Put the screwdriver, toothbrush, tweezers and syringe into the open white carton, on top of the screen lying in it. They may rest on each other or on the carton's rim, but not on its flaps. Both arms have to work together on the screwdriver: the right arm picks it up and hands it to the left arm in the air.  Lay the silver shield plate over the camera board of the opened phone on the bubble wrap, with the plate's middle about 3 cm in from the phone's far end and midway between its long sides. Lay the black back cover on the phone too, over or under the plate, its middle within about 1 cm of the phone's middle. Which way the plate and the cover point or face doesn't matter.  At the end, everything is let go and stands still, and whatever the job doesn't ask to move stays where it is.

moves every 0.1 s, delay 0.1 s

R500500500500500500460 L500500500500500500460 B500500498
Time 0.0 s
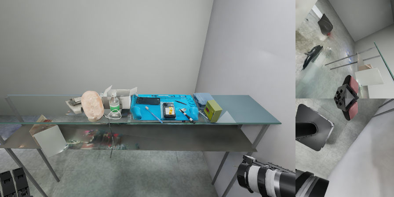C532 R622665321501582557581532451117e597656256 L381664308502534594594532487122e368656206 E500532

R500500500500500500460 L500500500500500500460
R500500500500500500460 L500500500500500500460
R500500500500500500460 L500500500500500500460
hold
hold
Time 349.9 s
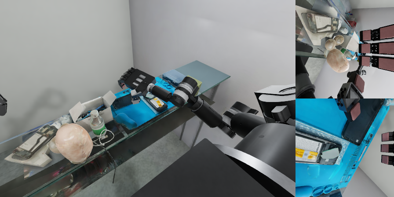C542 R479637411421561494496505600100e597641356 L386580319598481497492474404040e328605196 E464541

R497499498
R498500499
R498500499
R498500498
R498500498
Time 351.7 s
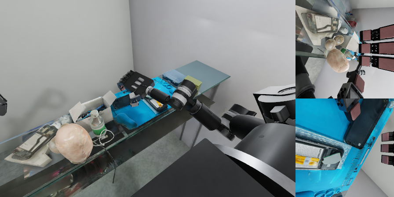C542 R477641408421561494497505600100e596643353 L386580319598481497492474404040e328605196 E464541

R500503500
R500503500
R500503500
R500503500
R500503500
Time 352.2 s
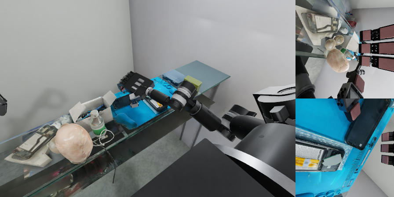C542 R477642408421561494497505600100e596644353 L386580319598481497492474404040e328605196 E464541

R500502500
R500502500
R500503500
R500503500
R500503500
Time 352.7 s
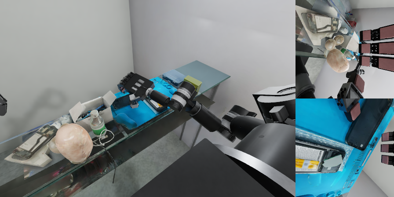C542 R477643408421561494497505600100e597644352 L386580319598481497492474404040e328605196 E464541

R500502499
R500502499
R500503500
R500502500
hold
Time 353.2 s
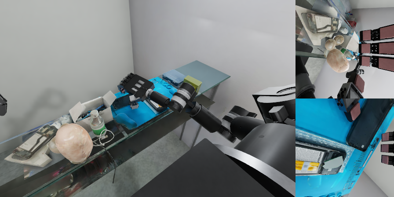C542 R477645408421561494497505600100e597644351 L386580319598481497492474404040e328605196 E464541

hold
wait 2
R500500500499500500468
R500500500499500500468
hold
hold
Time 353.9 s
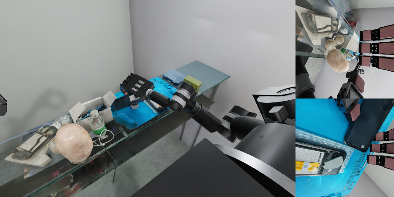C542 R477645408421561494497506600068e597644352 L386580319598481497492474404040e328605196 E464541

hold
hold
hold
hold
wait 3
R500500500500500500528
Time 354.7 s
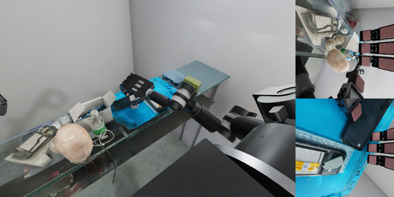C542 R477645408421561494497506600068e597644352 L386580319598481497492474404040e328605196 E464541

R500500500500500500528
R500500500500500500508
hold
hold
hold
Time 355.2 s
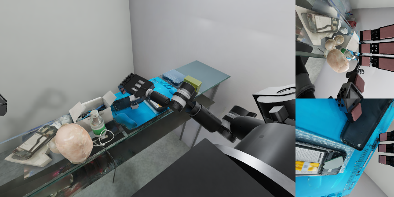C542 R477645408421561494497506600095e597644352 L386580319598481497492474404040e328605196 E464541

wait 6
R500498500
R500496500
R501496498502500501500
R501498496503500502500
R501500494503500502500
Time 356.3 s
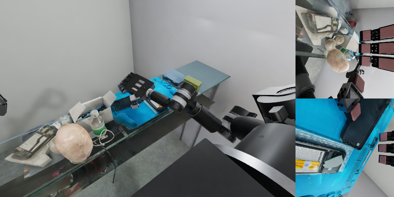C542 R478644408420560495497504600095e597645351 L386580319598481497492474404040e328605196 E464541

R501500495503500502500
R501501497
R501500497501500500500
R501499496502500501500
R500500496
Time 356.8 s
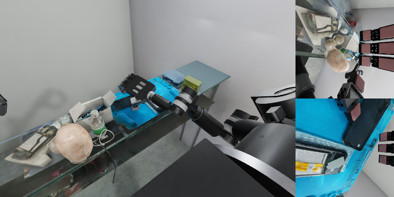C542 R478643406419558498497500600095e599647347 L386580319598481497492474404040e328605196 E464541

R500501497502500501500
R501499497
R501500497501500501500
R500500498502500501500
R500501498
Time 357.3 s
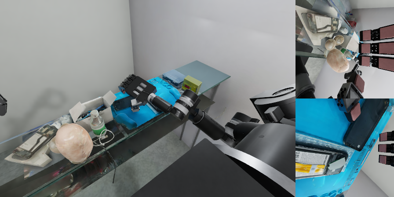C542 R478643404418557500497496600095e600649344 L386580319598481497492474404040e328605196 E464541

R500502499
R500502500
R500502500
R500502500
R500503500
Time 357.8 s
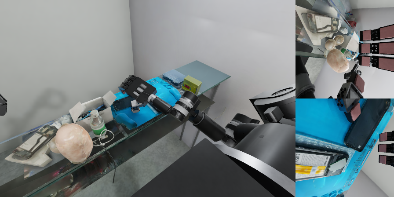C542 R478644404418557500497496600095e600649343 L386580319598481497492474404040e328605196 E464541

R500503500
R500502499
hold
hold
hold
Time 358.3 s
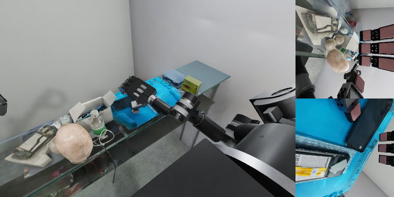C542 R478645404418557500497496600095e600650342 L386580319598481497492474404040e328605196 E464541

hold
hold
R500501500498500500475
R500501500497500499475
hold
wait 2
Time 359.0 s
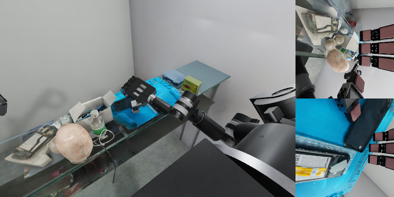C542 R478645404418557499497498600070e600649343 L386580319598481497492474404040e328605196 E464541

hold
hold
R500494500
R500488500
R500486501
R500487501
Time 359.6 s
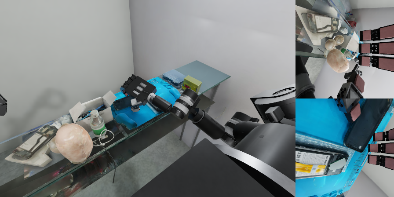C542 R478643404418558498497498600070e599648345 L386580319598481497492474404040e328605196 E464541

R500493500
hold
hold
hold
R504496499500505500500
R509493498500511500500
